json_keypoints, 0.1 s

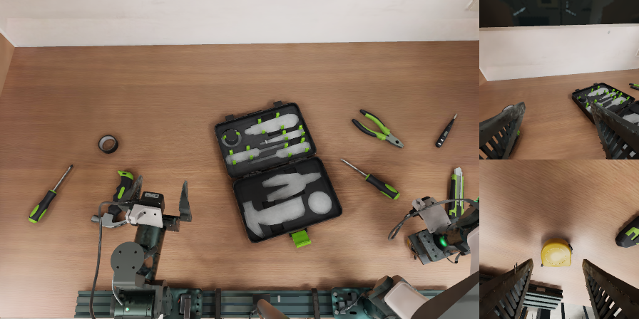R 136 -392 45, 4 -3 -100, 35 -94 5, 73. L 244 226 197, 99 -13 -8, -13 -99 -5, 94. Camera 38 45 886, 35 2 -93, 0 -100 -2
{"right": {"points": [131.2, -387.6, 165.0, 119.6, -348.3, 43.0, 152.2, -435.4, 47.4]}, "left": {"points": [125.5, 241.7, 206.2, 236.6, 169.9, 193.7, 251.6, 283.1, 199.6]}}

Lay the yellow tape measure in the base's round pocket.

{"right": {"points": [137.1, -390.7, 146.9, 117.6, -346.8, 27.6, 153.2, -432.5, 26.3]}, "left": {"points": [125.5, 241.7, 206.2, 236.6, 169.9, 193.8, 251.6, 283.1, 199.7]}}
